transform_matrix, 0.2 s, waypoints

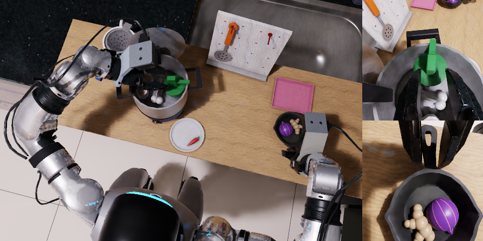R 267 -295 45, 38 10 -92, -26 97 0, 20. L 312 63 178, 26 -82 -52, -95 -32 3, 29. Camera 66 -52 848, 24 7 -97, 29 -96 0
right matrix: -0.886 -0.258 0.384 0.267 -0.239 0.966 0.099 -0.295 -0.397 -0.004 -0.918 0.045; gripper: 0.020
left matrix: 0.189 -0.948 0.257 0.312 -0.480 -0.318 -0.817 0.063 0.856 0.031 -0.516 0.178; gripper: 0.029

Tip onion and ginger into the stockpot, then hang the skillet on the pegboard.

right matrix: -0.874 -0.267 0.406 0.272 -0.243 0.964 0.112 -0.291 -0.421 -0.001 -0.907 0.061; gripper: 0.000
left matrix: 0.135 -0.948 0.289 0.273 -0.399 -0.319 -0.860 0.124 0.907 0.001 -0.422 0.208; gripper: 0.030
